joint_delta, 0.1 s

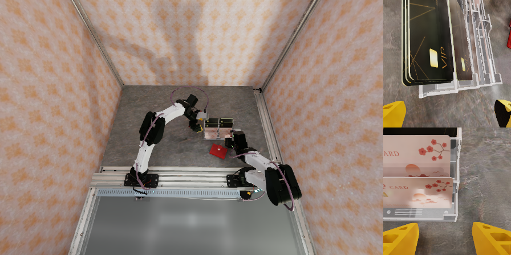R joints 14 62 13 2 9 10, 262 -261 38, 69 2 -73, 3 -100 -1, 50. L joints -31 129 104 -46 35 52, 360 -56 72, -11 -61 -79, -99 6 9, 84. Camera -156 4 953, 49 0 -87, 1 -100 0

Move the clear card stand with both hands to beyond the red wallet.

R507424534397514511500 L517469488453516529499
